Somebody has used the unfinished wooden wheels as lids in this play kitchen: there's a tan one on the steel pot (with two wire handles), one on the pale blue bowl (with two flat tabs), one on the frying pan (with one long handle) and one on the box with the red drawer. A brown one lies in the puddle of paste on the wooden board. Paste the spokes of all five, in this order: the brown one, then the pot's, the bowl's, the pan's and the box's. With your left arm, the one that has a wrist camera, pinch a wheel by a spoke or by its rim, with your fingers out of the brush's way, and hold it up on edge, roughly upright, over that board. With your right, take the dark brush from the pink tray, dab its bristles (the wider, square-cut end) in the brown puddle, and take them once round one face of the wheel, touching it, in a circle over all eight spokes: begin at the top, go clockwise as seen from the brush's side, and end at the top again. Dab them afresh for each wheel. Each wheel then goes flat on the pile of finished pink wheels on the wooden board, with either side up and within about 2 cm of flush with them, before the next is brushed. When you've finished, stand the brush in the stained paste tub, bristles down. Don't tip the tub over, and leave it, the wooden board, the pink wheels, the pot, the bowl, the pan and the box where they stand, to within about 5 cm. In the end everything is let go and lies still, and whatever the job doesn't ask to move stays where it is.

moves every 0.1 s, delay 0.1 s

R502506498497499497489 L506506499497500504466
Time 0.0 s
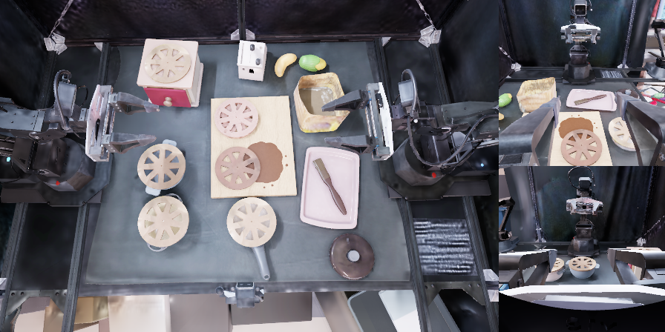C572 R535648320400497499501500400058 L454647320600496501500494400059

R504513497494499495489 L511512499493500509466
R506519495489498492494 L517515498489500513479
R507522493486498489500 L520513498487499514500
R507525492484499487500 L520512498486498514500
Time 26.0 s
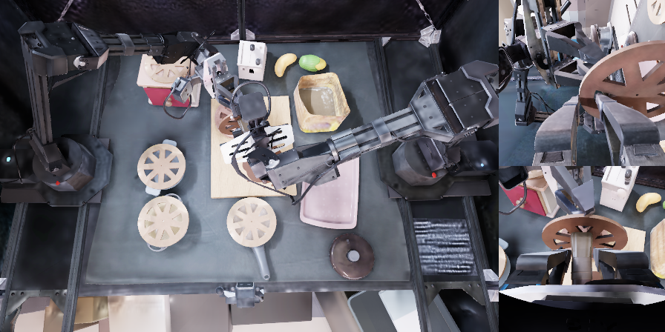C572 R497676332476564573405499470024 L496672339552500415499600500017

R500500500
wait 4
R503500501
R506500502
R510501503500500498490
R514501504
R515504504501500497490
R516506505501500496490
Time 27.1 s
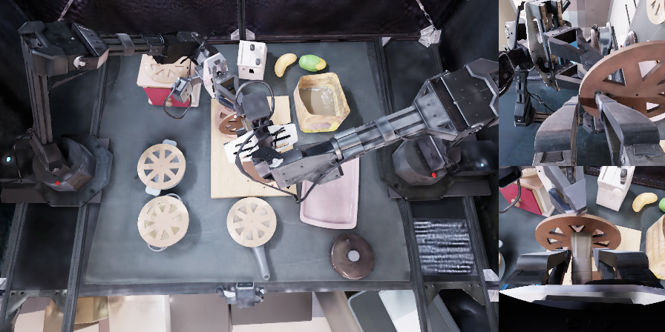C572 R500677333478564573405501470024 L496672340552500415499600500017

R515510504501500495490
R514511504502500495490
R512514503502500495490
R510516503501500494490
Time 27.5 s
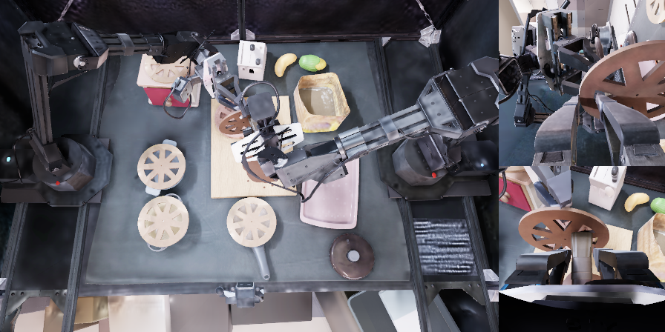C572 R504680335481564575405507470024 L496672340552500415499600500017

R506517501501500494490
R504521501501500494490
R501522500501500494490
R498521500501500495490
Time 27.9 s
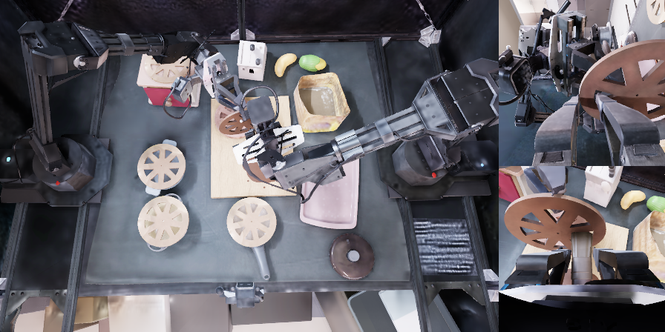C572 R505684335484564575405511471024 L496672340552501415499600500017

R494520498501500495490
R491520497500500496490 L501497499
R488515496
R486511496
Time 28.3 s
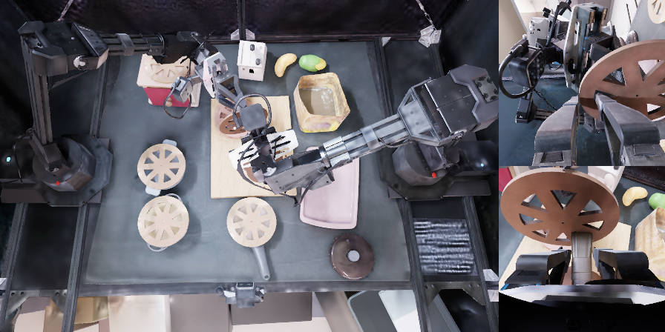C572 R503690335487564576405515471024 L496671340552500415499600500017

R484508495500499501490
R484506495
R483502495499499503490
R482500495499499503490
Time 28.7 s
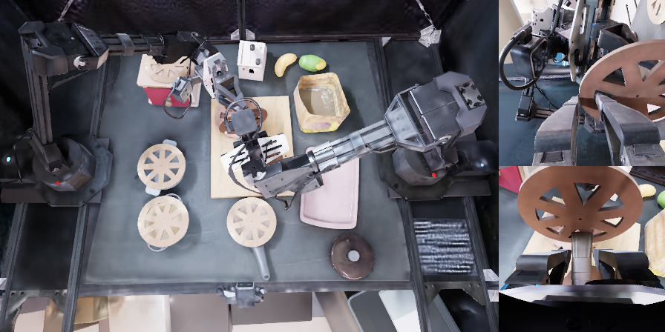C572 R498691333486564576405514471024 L496671339552500415499600500017

R483498495499500504490
R483495496499500504490
R486492495499499505490
R487490496499499505490
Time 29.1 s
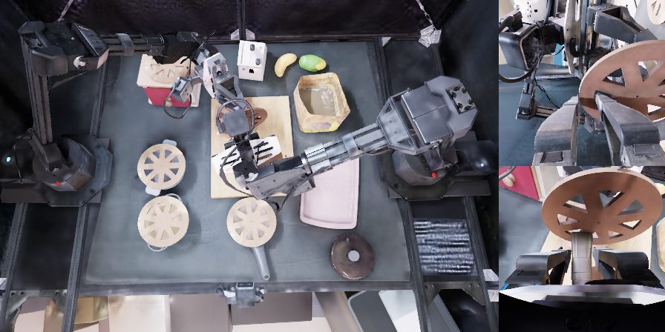C572 R492690332483564575405509471024 L496671339552500415499600500017

R490488497499499505490
R491486497499499505490
R494483498499500505490
R496480498499500505490
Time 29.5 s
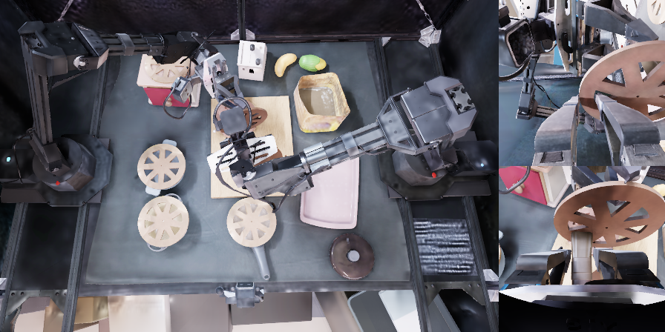C572 R490687331481564574404505471024 L496672339552500415499600500017

R500478499499499505490
R503477500499499505490
R506478501499499505490
R510481502500499503490
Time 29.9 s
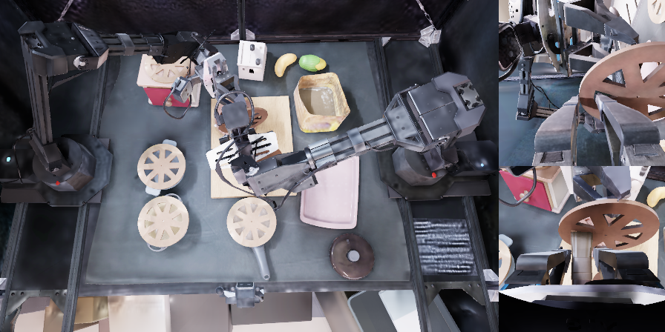C572 R490681331478565573404500471024 L496671340552500415499600500017

R513485503
R514488504
R511491503
R510494503
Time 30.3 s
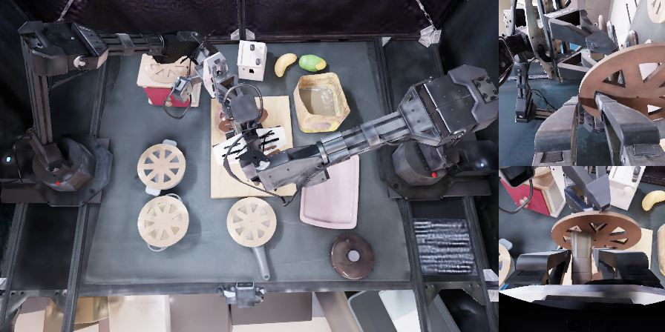C572 R494678332476564573405499470024 L496672340552500415499600500017

R510496503
R510496503500500499490
R510496503
R510498503
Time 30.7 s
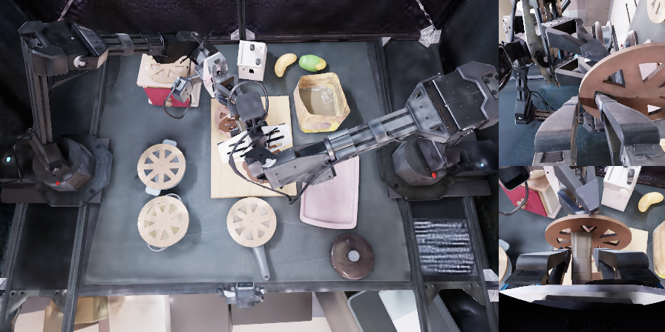C572 R496677333476564573405499470024 L496672340553500415499600500017

R511499503501500499490
R508499503
R505499503
R503499502
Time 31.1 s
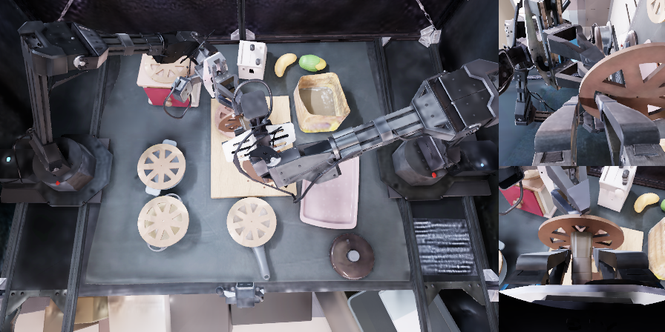C572 R498677333477564573405500470024 L496672340552500415499600500017

R503499502
R503500502
R503499502
R502499502
hold
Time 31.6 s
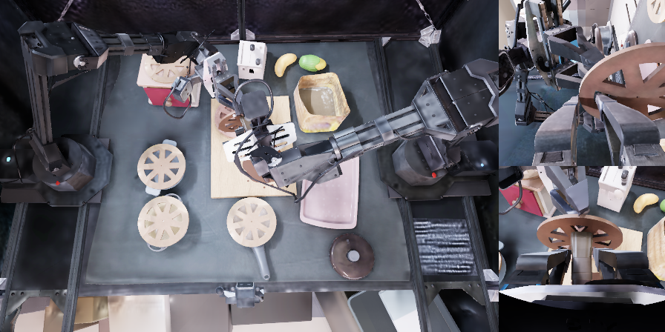C572 R499677334477564573405500470024 L496671340552500415499600500017

hold
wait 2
R502499496
R503500492
R505504478 L498502505505499501490
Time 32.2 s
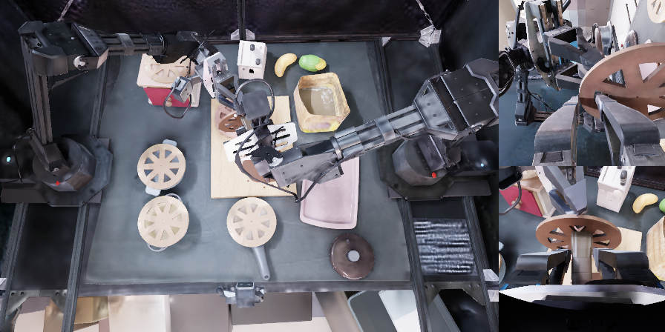C572 R499677334477564574404500471024 L496671340552500415499600500017

R506509465 L496504510510498502490
R504509465 L497503513509497501490
R503518460499497498490 L497505515510496501490
R504526459499498497490 L497509516512496502490
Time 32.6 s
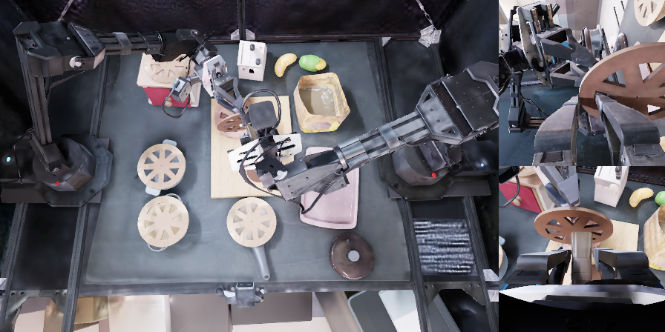C572 R502677327478563574404498473024 L495674339551510414496599509017

R504528457499498497490 L496510518514496503490
R503520466500497497490 L495512518517497503490
R501513477500497498490 L495514518519498504490
R499508486 L496514517521498503490
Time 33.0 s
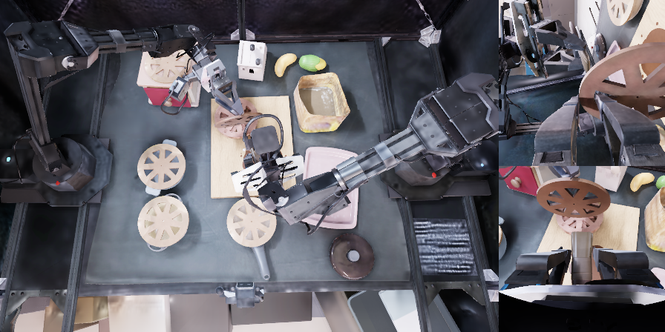C572 R503683318478563574404500472024 L494679340549529418491596528017

R499507489 L496514515522499503490
R499506490 L496513513522500502490
R499506490 L497513511522501502490
R499505490 L498512511522502501490
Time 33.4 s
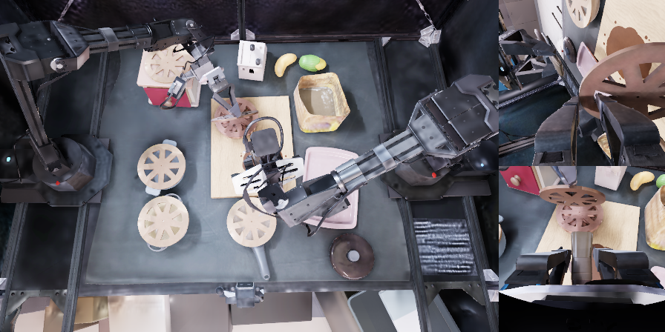C572 R503684318479563574404501472024 L492684342545551427487585551017

R499502493 L498512511522502501490
R499500496 L498512511522503501490
L498512510522503501490
L498513511522503500490
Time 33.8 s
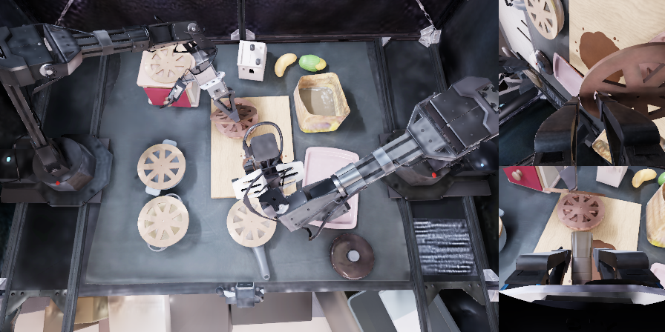C572 R503684316478564574404501471024 L491689343538570440489568572017

L498513511522504500490
L496515510521505500490
L494517509521506501490
L494518509520506501490
